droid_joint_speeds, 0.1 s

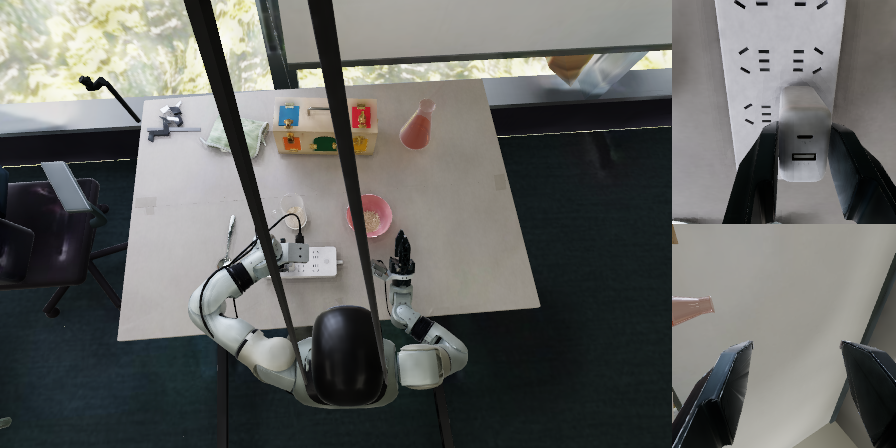R joints -14 -40 48 -16 -48 51 -51, 301 -152 164, 86 0 51, -51 -3 86, 54. L joints -76 72 -70 -19 -21 51 -66, 255 157 68, -1 -18 -98, -100 -3 1, 27. Camera 40 33 1037, 32 -2 -95, 0 -100 1

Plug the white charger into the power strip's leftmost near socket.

[0.00, 0.00, 0.00, 0.00, 0.00, 0.00, 0.00, 0.34, 0.02, -0.01, 0.00, 0.00, 0.00, 0.00, 0.03, 0.85]
